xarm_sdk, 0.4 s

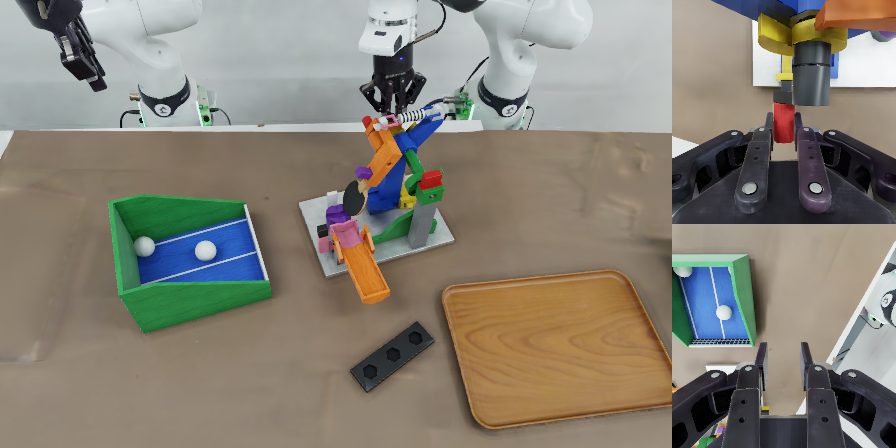R 349 -394 340, -4 13 -99, -96 -29 0, 29. L 237 108 143, 23 9 -97, 30 -95 -2, 21. Camera 1030 -45 896, -58 3 -82, 2 100 2
right.set_servo_cartesian([348.8, -394.4, 340.2, 179.9, 7.8, -72.9])
right.set_gripper_position(282)
left.set_servo_cartesian([237.0, 108.1, 142.9, -179.0, -14.5, 17.5])
left.set_gripper_position(203)

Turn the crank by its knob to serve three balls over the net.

right.set_servo_cartesian([348.9, -394.4, 340.3, 180.0, 7.8, -72.9])
right.set_gripper_position(276)
left.set_servo_cartesian([240.9, 103.4, 140.8, -178.6, -15.5, 17.7])
left.set_gripper_position(0)
